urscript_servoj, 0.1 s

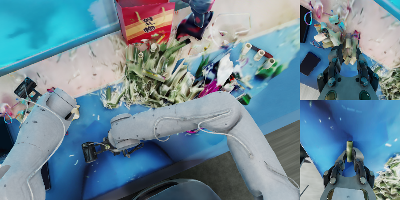R joints -4 -85 -27 -75 -10 -7 42, 371 91 18, 3 33 -94, 99 -10 -1, 17. L joints -17 -81 57 -61 -92 40 0, 607 228 102, 43 25 -87, 50 -86 0, 36. Camera 226 -12 1148, 22 -10 -97, -40 -91 0
servoj([-0.0664, -1.4887, -0.4799, -1.3057, -0.1747, -0.1200, 0.7381]) # right
rq_move(220) # right
servoj([-0.2882, -1.4087, 0.9899, -1.0573, -1.6090, 0.6953, -0.0014]) # left
rq_move(179) # left

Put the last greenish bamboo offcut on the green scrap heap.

servoj([-0.0285, -1.4678, -0.4602, -1.3531, -0.1572, -0.1103, 0.7617]) # right
rq_move(255) # right
rq_move(176) # left
